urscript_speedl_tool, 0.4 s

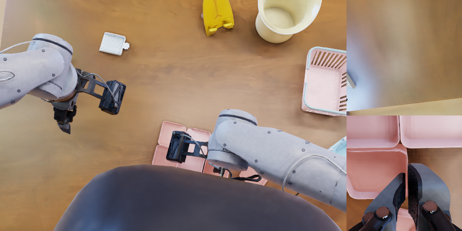R 112 992 137, 0 100 0, 24 0 97, 1. L -227 927 251, -1 100 0, -23 0 -97, 120. Camera 1010, 0 97 24, 100 0 0

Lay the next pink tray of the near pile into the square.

speedl(in_tool([0.005, -0.003, -0.001, 0.00, 0.00, 0.00]), a=5) # right
rq_move(255) # right
speedl(in_tool([0.000, 0.000, 0.000, 0.00, 0.00, 0.00]), a=5) # left
rq_move(1) # left
